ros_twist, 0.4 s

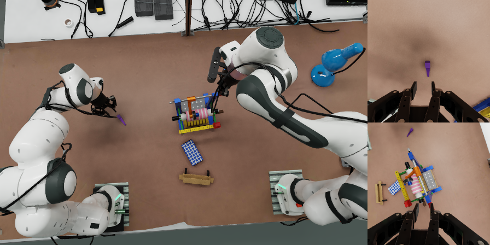R 491 -95 401, -2 19 -98, 96 -28 -7, 30. L 475 459 116, -34 -18 -92, 53 -85 -3, 37. Camera 237 72 1203, 14 -1 -99, -7 -100 0

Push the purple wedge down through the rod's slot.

right_twist: {linear: {x: 0.014, y: 0.035, z: -0.003}, angular: {x: 0.04, y: 0.11, z: -0.01}}
right_gripper: {position: 0.029}
left_twist: {linear: {x: 0.000, y: 0.013, z: -0.068}, angular: {x: -0.05, y: 0.01, z: 0.04}}
left_gripper: {position: 0.038}
